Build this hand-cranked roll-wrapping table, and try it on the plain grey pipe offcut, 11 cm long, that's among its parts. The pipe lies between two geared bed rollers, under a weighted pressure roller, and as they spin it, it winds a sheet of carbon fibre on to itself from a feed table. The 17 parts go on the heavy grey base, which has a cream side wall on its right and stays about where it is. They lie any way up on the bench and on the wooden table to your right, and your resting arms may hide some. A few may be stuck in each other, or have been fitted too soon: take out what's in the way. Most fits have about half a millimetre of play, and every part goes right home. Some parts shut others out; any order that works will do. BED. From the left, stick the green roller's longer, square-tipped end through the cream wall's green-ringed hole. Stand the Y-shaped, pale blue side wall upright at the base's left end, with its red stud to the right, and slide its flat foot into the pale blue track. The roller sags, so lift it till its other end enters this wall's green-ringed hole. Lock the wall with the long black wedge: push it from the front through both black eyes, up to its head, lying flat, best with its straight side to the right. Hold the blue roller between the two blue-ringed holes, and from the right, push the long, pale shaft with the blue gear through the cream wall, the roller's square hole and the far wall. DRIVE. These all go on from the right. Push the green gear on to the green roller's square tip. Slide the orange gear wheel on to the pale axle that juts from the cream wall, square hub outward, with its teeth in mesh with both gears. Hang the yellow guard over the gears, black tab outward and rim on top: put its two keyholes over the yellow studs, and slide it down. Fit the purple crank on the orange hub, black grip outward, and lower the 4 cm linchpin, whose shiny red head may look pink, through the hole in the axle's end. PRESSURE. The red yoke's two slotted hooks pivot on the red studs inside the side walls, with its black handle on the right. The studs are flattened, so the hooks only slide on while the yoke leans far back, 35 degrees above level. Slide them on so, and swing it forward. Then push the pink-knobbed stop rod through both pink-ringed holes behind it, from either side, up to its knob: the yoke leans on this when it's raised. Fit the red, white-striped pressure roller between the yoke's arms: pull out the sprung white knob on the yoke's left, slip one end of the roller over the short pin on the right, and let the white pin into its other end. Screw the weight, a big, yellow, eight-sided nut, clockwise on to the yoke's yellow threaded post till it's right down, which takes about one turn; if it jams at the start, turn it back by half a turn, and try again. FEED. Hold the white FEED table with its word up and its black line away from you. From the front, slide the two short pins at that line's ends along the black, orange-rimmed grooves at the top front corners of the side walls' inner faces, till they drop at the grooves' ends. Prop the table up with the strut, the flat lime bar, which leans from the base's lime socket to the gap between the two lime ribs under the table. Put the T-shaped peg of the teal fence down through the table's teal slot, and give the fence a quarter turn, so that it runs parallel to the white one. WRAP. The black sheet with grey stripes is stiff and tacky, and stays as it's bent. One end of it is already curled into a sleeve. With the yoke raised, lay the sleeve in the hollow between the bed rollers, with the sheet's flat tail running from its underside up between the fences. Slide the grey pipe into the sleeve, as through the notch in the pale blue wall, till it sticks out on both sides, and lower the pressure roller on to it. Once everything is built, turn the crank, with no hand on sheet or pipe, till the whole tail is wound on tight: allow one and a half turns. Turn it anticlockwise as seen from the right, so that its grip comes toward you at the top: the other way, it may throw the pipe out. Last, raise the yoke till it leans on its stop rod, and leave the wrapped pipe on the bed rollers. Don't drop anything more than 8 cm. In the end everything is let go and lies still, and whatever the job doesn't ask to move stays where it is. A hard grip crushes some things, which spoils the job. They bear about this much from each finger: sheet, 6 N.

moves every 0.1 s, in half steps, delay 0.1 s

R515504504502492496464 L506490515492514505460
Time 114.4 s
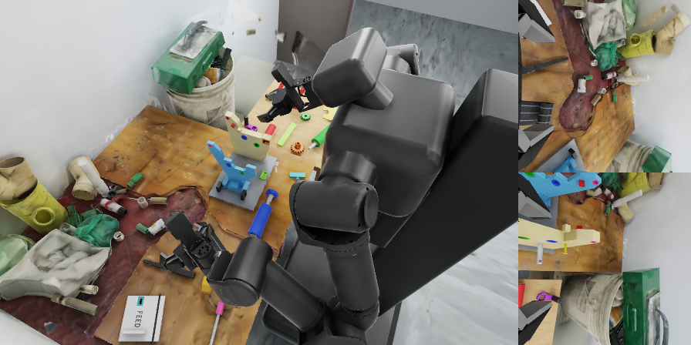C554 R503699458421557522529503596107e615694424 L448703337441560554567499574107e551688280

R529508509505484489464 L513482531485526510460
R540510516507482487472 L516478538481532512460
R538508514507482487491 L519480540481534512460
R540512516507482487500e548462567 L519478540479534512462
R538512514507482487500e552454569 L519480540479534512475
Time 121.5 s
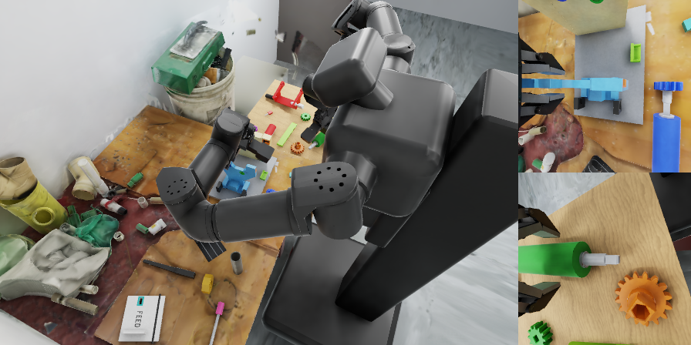C554 R575761481515596522428496569055e591635495 L476721414476597509464499407018e469649329

R500500500500500500460 L500500500500500500483
R500500500500500500460 L498500500500500500489
R500500500500500500460 L498500500500500500489
R500500500500500500460 L498500500500500500489
hold
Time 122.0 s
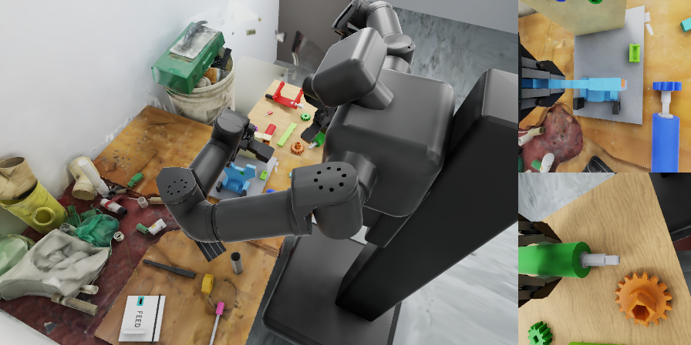C554 R575761481515596522428496569044e591635495 L476722414477597509464500407012e469649328

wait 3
L497498494
L497498490
L497498490
L497498490
L497498488
L497498488
L497498490
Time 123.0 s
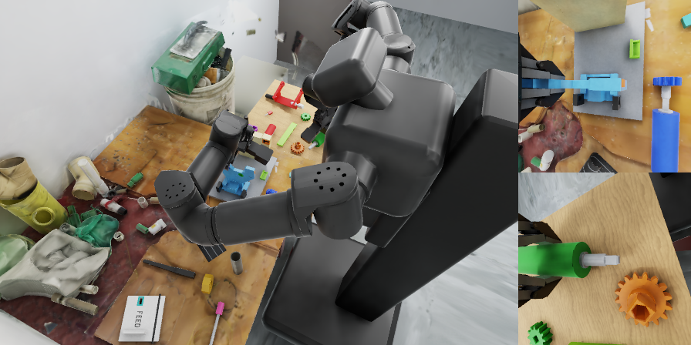C554 R575761481515596522428496569044e592635495 L475722412477597509464500407012e469649326

L499498494
hold
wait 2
R500470496498502502490 L497498488
R499440492498506502490 L492498479
R497440492498508502490 L492498479
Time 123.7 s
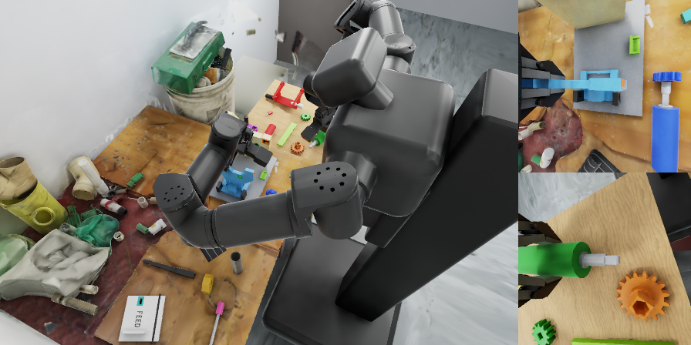C554 R575755481515597521429496570044e596633494 L474721409477597508464499407012e468649323

R489454477491518505490 L491498475
R490462463485530508490 L488498469
R487472457483534510490 L486498465
R487480457485534510490 L486498465
R487482457485534510490 L486496463
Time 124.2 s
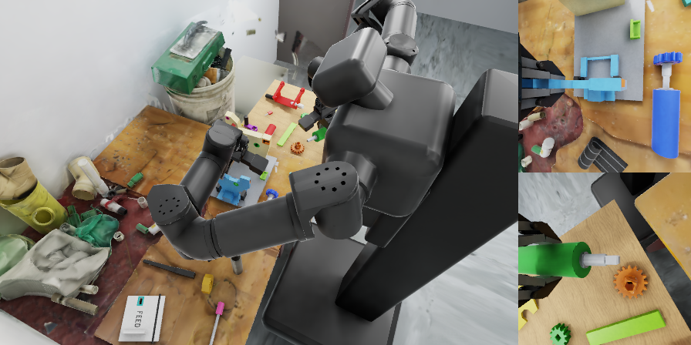C554 R574747471513599505448502586044e609630492 L471721401477597508464499407012e468647315

R487482459485534510490 L486496463
R487482459485534510490 L489496471
R487484457483534510490 L491496475
R487484457483534510490 L497496488
R487484459485534508490
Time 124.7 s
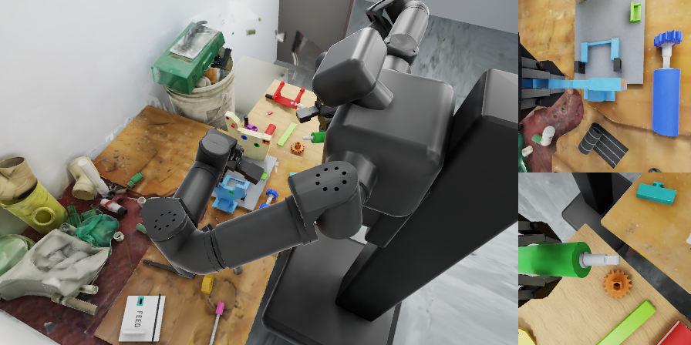C554 R571743460504599488477513596044e619630489 L468721394476597508464499407012e468646308

R485482457485534508490 L502498502
R485482457483534510490 L502498502
R485484455483534510490
R485484455483534508490
R481482454483534506490
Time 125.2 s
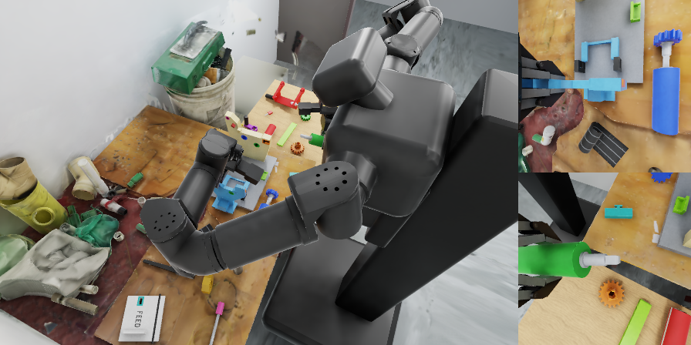C554 R567738449491596474506527596044e629632483 L468721394477597508464499407012e468646308

R479482454483536506490
R477482454483534508490e537514472
R477482454483534508490
R469482453483534506490
R466482451483534506490
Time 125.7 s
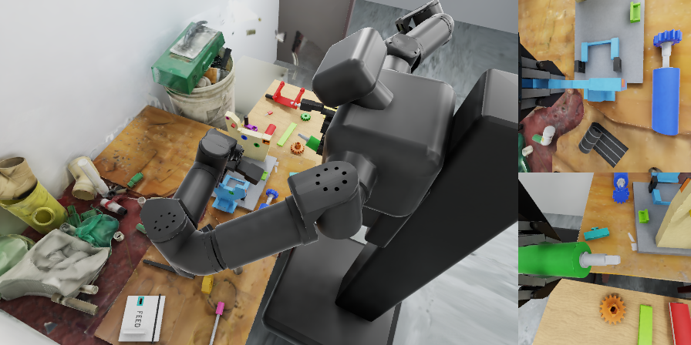C554 R561734438475590465533542585044e637634477 L468721394477597508464499407012e468646308

R462482452481534506490
R460480450480534504490
R452480451480532504490
R448480449480532504490e505536487
R446480452480530504490e500544486
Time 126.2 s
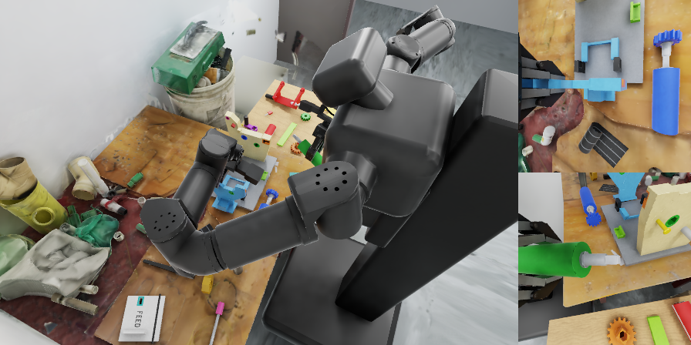C554 R550730427460583461554555563044e638639474 L468721394477597508464499407012e468646308

R438478453481530506490
R458484466488520503490
R458484464486520504490
R445482460482526504490
R456482467486520504490
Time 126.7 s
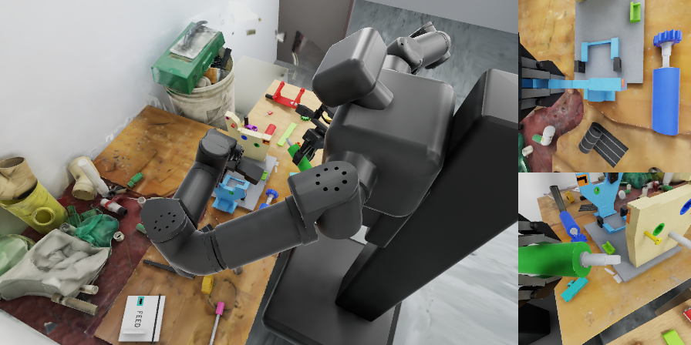C554 R537727418449577461565564541044e639650469 L468721394477597508464499407012e468646308

R454480467486520504490
R445480462482526504490
R456480465484520504490
R454480465486520504490e501562434
R443480462484526504490e496572412
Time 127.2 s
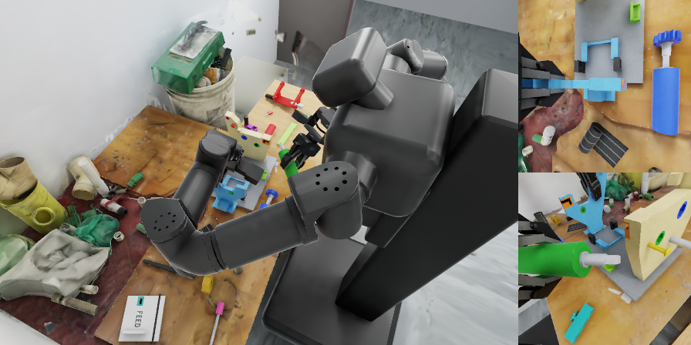C554 R527723411441572464570568521044e639666456 L468721394477597508464499407012e468646308

R456482467485520506490
R453488473488520503490
R439494475490526499490
R443490472490522501490
R443502490496520500490
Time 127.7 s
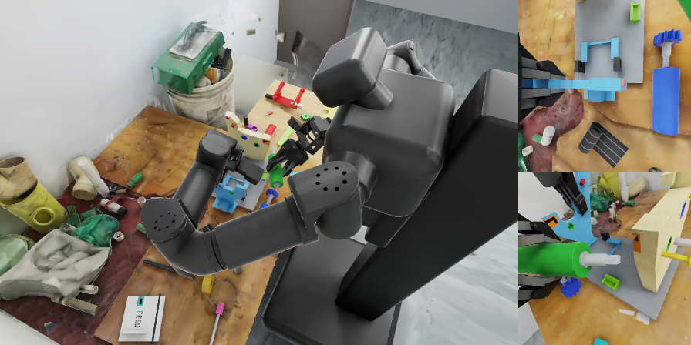C554 R513721404433568470572570499044e634680437 L468721394477597508464499407012e468646308

R434516507502522496490
R427516510504522496490
R454504503502512500490
R463502508501514508490
R460506519503520510490
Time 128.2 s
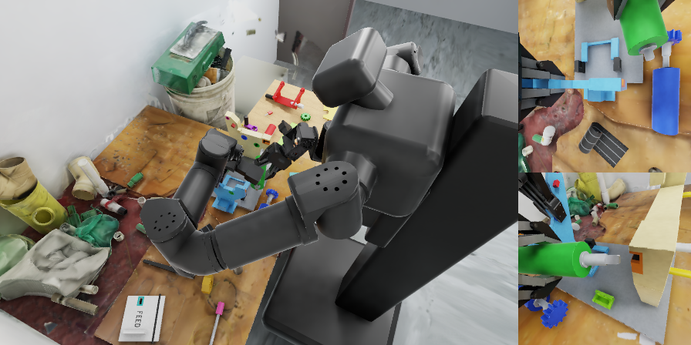C554 R501725407430570484571569489044e624690426 L468721394477597508464499407012e468646308

R459506515503520508490
R473502507501512506490
R478500504501510506490e483508510
R479500508501512508490e482508516
R478500504503508508490
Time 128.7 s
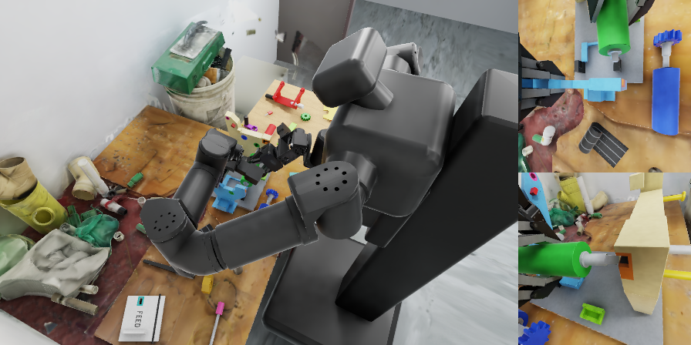C554 R494727411425566496565573481044e620692422 L468721394477597509464499407012e468646308

R482500504503506506490
R484498504500506504490
R486498504500506504490e485506514
R486498504500506504490e484506520
R486498504500504504490
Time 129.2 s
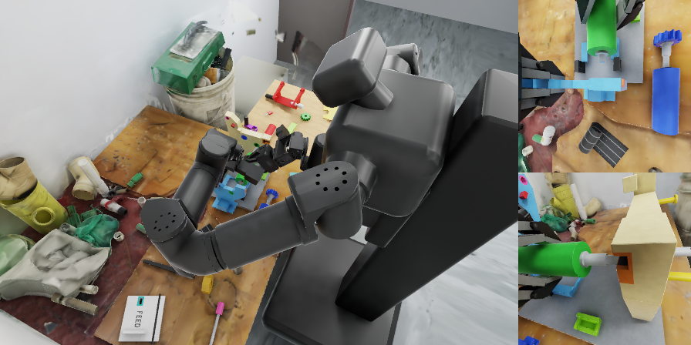C554 R491728413423564501562575478044e617693422 L468721394477597509464499407012e468646308

R486496502500504504490
R492496501
R496496498e495502509
R496496498e495502511
R496496498
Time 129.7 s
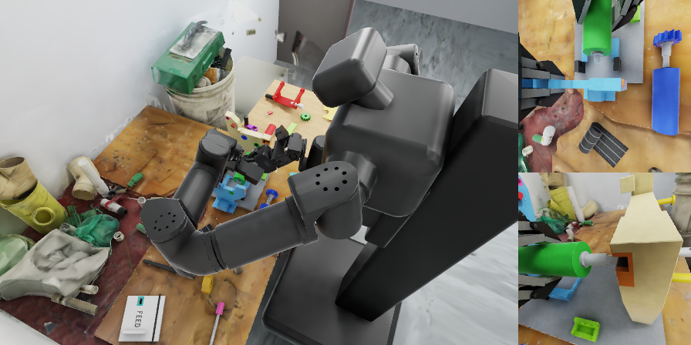C554 R490728413422563503561576477044e616694424 L468721394477597509464499407012e468646308

R498496498
R498496498
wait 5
R503500506
R503502512500502502490
R504502516
